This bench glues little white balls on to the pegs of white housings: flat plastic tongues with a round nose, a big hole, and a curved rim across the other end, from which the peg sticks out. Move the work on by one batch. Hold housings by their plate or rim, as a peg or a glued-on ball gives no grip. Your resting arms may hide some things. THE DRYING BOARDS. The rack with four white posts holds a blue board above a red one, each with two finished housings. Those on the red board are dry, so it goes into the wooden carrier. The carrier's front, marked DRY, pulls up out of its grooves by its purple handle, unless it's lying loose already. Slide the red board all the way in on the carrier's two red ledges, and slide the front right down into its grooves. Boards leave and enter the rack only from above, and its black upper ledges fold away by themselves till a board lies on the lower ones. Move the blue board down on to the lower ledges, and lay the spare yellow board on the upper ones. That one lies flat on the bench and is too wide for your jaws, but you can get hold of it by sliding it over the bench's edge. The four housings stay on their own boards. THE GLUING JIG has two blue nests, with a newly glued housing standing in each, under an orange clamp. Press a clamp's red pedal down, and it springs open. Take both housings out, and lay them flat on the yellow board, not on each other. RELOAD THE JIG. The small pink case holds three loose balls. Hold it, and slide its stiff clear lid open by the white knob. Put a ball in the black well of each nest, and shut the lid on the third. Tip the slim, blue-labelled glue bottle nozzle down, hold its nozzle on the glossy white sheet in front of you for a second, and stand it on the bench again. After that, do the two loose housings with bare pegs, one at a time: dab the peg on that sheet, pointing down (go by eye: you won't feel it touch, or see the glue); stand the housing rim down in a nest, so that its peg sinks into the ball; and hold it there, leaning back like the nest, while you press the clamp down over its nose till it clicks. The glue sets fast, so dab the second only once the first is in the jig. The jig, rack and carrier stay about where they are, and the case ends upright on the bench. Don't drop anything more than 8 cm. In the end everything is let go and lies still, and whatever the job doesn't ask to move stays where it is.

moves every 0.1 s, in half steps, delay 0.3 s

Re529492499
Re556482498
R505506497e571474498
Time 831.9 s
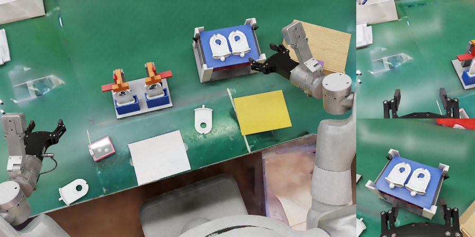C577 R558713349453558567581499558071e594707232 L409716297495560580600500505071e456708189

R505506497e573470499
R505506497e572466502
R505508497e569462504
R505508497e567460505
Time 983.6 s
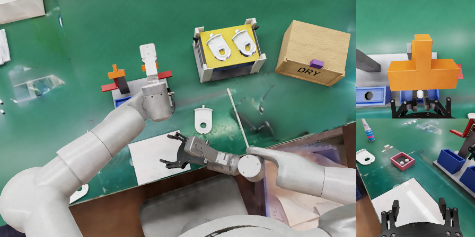C577 R489740283412540526528500596070e622689248 L481746329491592539597499523011e433665249

L498504499
hold
hold
hold
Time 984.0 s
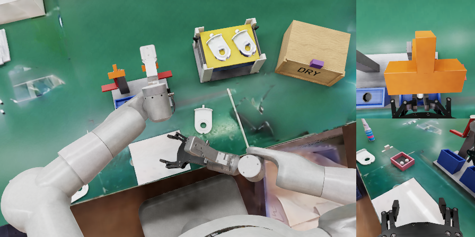C577 R489740283412540526528500596070e622689248 L481748329491592539597499523011e434666249

hold
L500500500500500500509
L500500500500500500509
L491472487498498499507
L484444475
L465456468497494497500
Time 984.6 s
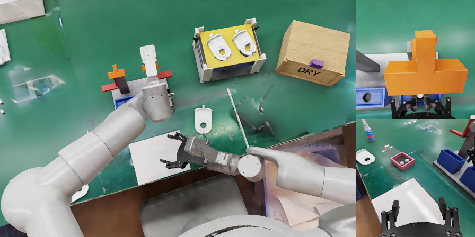C577 R489740283412540526528500596070e622689248 L481748329491592539597500523015e433666249

L454488457495492497500
L445508448492492498500
L463508461494494498500
L463506461494494498500e467488475
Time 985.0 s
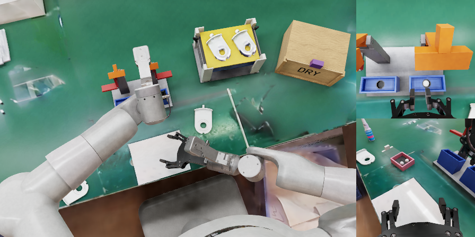C577 R489740283412540526528500596070e622689248 L476742324491593536597499526019e428663246

L456506453493494496500e463484467
L443506450492492498500
L460504463494494498500
L463506461494494498500
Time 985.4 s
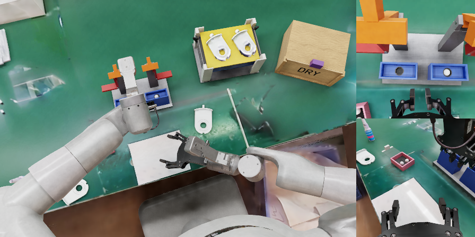C577 R489740283412540526528500596070e622689248 L468743315491595531595499530019e420662240

L455510451492494498500
L444512444490492497500
L461508459494494498500
L463508459494494498500
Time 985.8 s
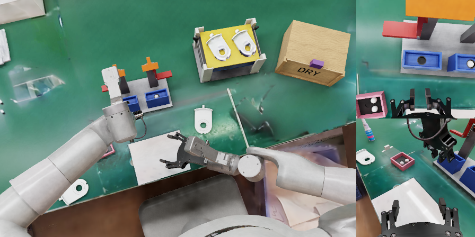C577 R489740283412540526528500596070e622689248 L461744308491596527594499534019e415660234

L460508454492494498500
L456510455492492498500
L466508464494494498500
L478506474
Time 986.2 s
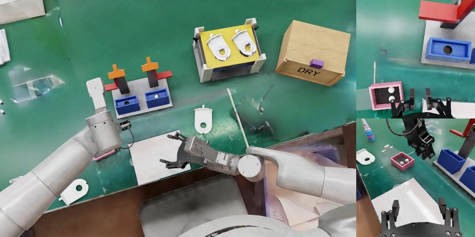C577 R489740283412540526528500596070e622689248 L450746298491597521592500539019e409659225

L483510479496498499500
L486514484
L485514486
L487512488498498499500
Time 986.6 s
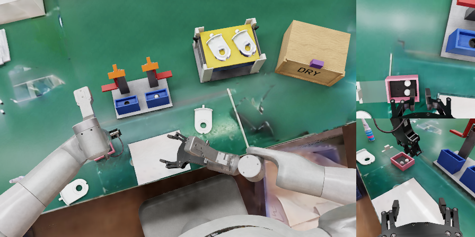C577 R489740283412540526528500596070e622689248 L444747292491598518591500542019e406657219

L489510489
L490510489
L492510492498498499500
L492508492
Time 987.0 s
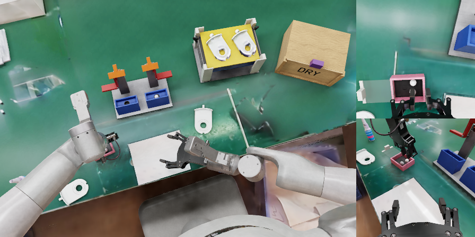C577 R489740283412540526528500596070e622689248 L442749290492598517590500543019e405657217

L492508492
L494506492
L497504495
hold
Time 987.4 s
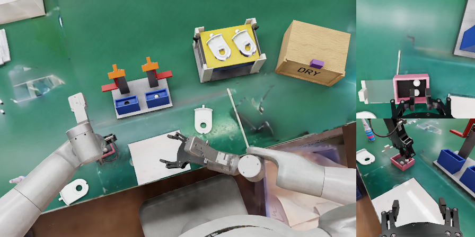C577 R489740283412540526528500596070e622689248 L440751288492598516590500544019e405657216

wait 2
L498506499
L498510501498500499500
L498512501
L499508502
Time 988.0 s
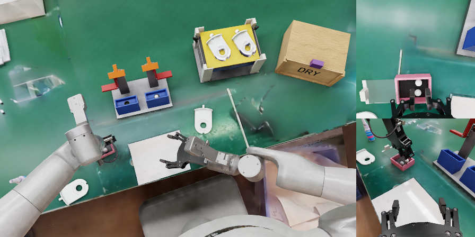C577 R489740283412540526528500596070e622689248 L440752288492598516590500544019e404658216

L499508502
L499510502
L500512500
L500508500
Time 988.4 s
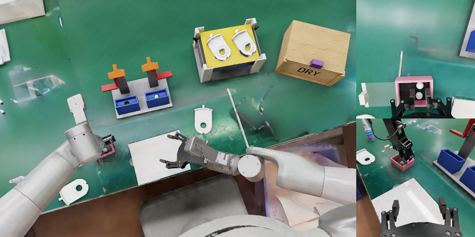C577 R489740283412540526528500596070e622689248 L439753288492599515590501544019e405658216

L501508502
L501510502e505518497
L500514500e505520495
L502510501
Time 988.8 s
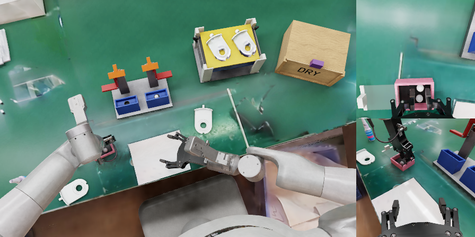C577 R489740283412540526528500596070e622689248 L439755289492599515590501544019e405659217

L501506502
L501506504
L501510504
L501508502
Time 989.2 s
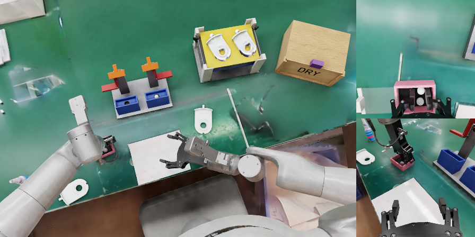C577 R489740283412540526528500596070e622689248 L438757288492599514590501544019e406661216

L502504501
hold
hold
hold
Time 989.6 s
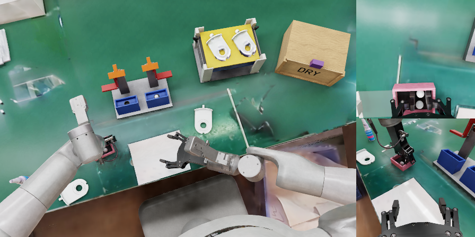C577 R489740283412540526528500596070e622689248 L438759289492599515590501544019e406662217

L500500500500500500489
L500500500500500500489
L500500500500500500493
hold
hold
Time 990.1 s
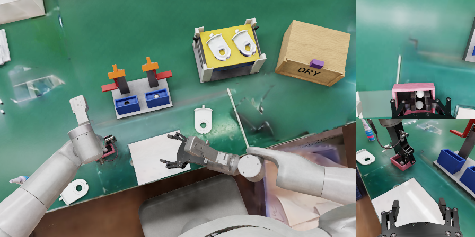C577 R489740283412540526528500596070e622689248 L438759289492599515590501544013e406662217

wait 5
L502474499
L505446497
L517444529508504500500
L528460559514510502500
L536470566514512504500
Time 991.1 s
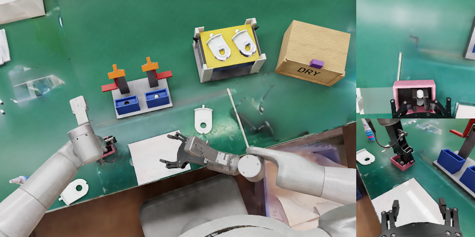C577 R489740283412540526528500596070e622689248 L439757288492599514590501544011e406662217

L534472567514510504500
L534474567514510504500
L534476569514512504500
L523482547508508502500
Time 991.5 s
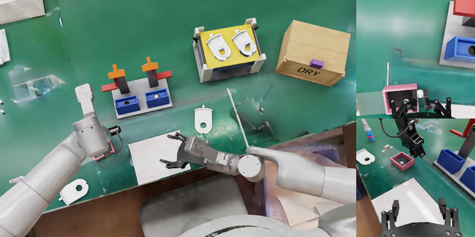C577 R489740283412540526528500596070e622689248 L443750296492598520592500539011e407660220

L523482545508506502500
L526480557511508505500
L532476560512510503500
L523482545510508503500
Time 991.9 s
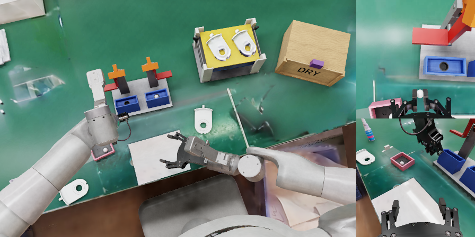C577 R489740283412540526528500596070e622689248 L450746308491595529595499532011e411661228

L517492538508506502500
L514500533506506502500
L511504528504504501500
L508502519
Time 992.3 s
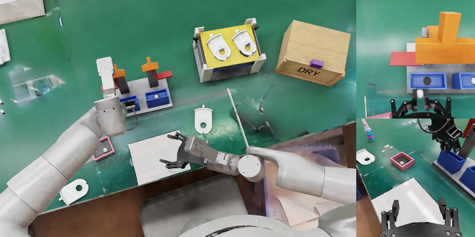C577 R489740283412540526528500596070e622689248 L454743317490593535596500527011e414661233

L503506511
L498510506
L499514502
L500514500
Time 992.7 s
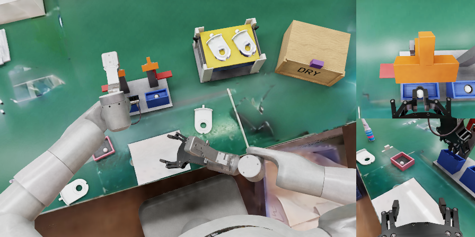C577 R489740283412540526528500596070e622689248 L457744323491592538597499524011e417662236

L500512500
L499512502
L501510502
L500506500
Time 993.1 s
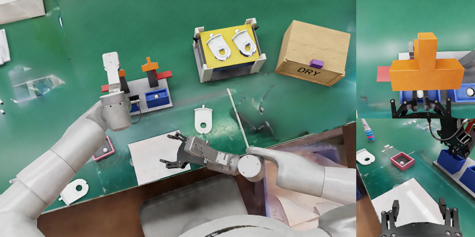C577 R489740283412540526528500596070e622689248 L457746323491592538597499524011e418663236

hold
hold
hold
R470508504499486498500 L500500500500500500512
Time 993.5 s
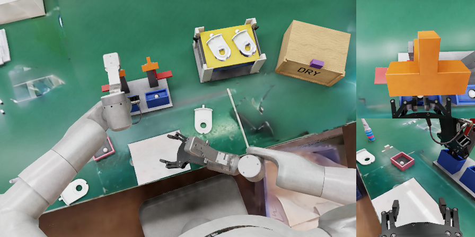C577 R489740283412540526528500596070e621689248 L457748323491592538597499524011e419664237

R442514509500470494500 L500500500500500500512
R450502518503478497500 L500500500500500500509
R447500521503478497500 L493474488
R437512512502468494500 L486448476502498501500
R447502519503478497500 L488450484
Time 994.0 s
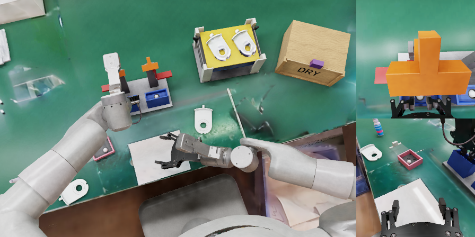C577 R483742283411542515516500599070e616691253 L457748323491592538597499524021e418663236

R456500519502482499500 L478480474506496502500
R456508509501478496500 L465498453506494502500
R448506515503476497500 L454508438505492503500
R460502512502484499500 L469508454504496501500
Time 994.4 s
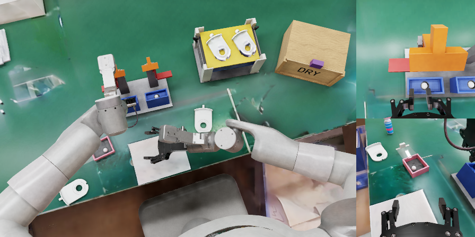C577 R473744285411545500499500600070e606694261 L454742319490591539597500526021e414661232

R460502512501484498500 L471508453504496501500
R456508509501478496500 L464506447506494502500e473484452
R448504515503476497500 L457510437503492503500e472482443
R460500512502484499500 L468504456
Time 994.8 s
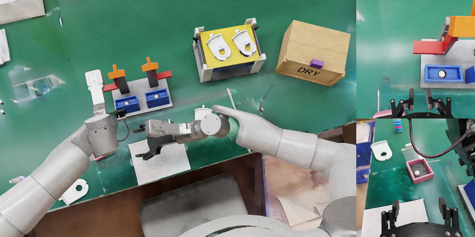C577 R466746287413547487485500599070e596694268 L447742310487590543596500530021e408660222

R460502510501484498500 L468504456504496501500
R457510507501478496500 L464506447506494502500
R447508511503476497500 L455510436505492503500
R460502510503484497500 L471506453
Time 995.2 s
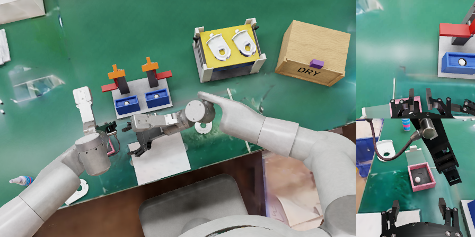C577 R458748289417549475471500596070e584692275 L439743300484588545594500534021e403658213

R465512501501492498500 L469508453502496501500
R467526493501494498500 L464506449506494502500
R464532486501494498500 L455510436506492502500
R472520490 L471508453
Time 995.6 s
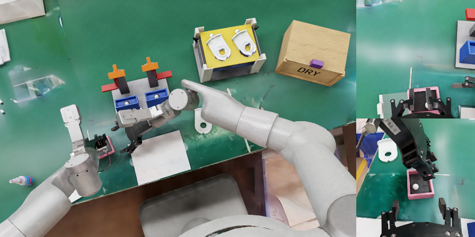C577 R450750290422551465460501591070e570690279 L432745290480586547593501537021e400655202

R476518489 L470510457501494502500
R478516488 L469508461503494503500
R477516486 L470512457502496501500
R480512489 L476510467502496501500
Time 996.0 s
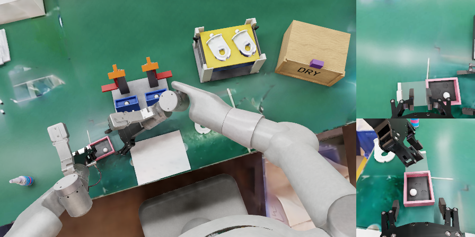C577 R445755289423552463457501590070e561689277 L424746281477584550591500541021e399652191

R487508493 L485506479
R495504497 L493510496
L496514507
L496516509
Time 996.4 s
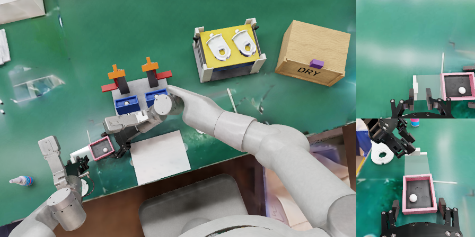C577 R441757287423552463457501590070e556689276 L419748274475582551590500544021e399650186

L496514507
L497512505
Re496492507 L497510505
Re497490510 L498510506
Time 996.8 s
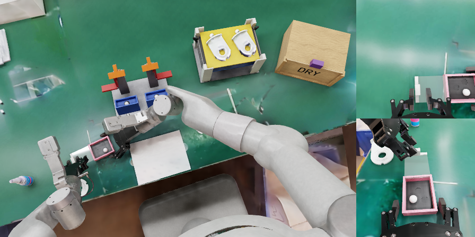C577 R441758287423552463457501590070e555689276 L418750275475582551590500544021e399650187

L497510505
R503500505 L499508504
L499504502
hold
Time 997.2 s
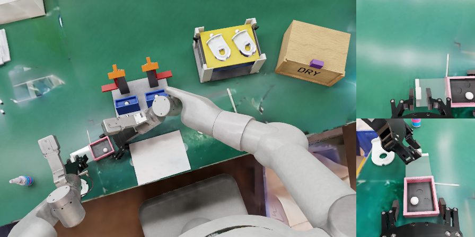C577 R440758286423552463456501590070e555688277 L417752276475582551590500544021e399651188

hold
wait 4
R500500500500498500460
R500500500500498500460
R498500499500500500460
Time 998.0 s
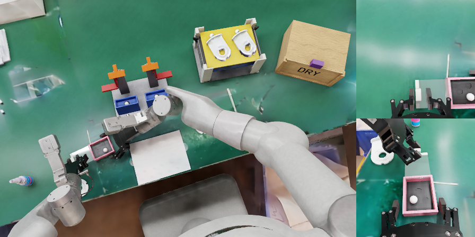C577 R440758286423552463457501590070e555688277 L417753276475583551590500544021e399652189

R497498497500500500460
R499498496500500500460
R499500498499500502460
hold
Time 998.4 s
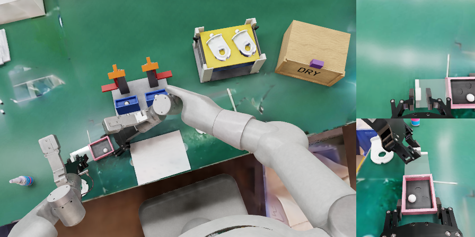C577 R441758287423552463456501590056e555688277 L417753276475583551590500544021e399652189

R501502496
R498500493 L520500511
R499500496 L542498521
L553498526
